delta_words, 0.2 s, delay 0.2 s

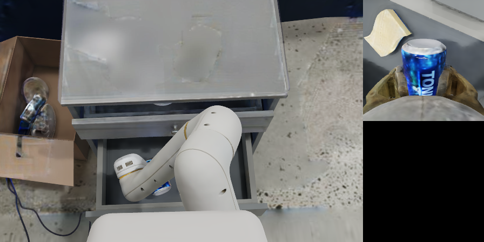R -82 1464 390, 20 95 23, -88 28 -37, 64. Camera 1083, 0 93 38, 100 0 0

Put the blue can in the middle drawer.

R left 1 down 32 near 1 tipaway 0 close 22
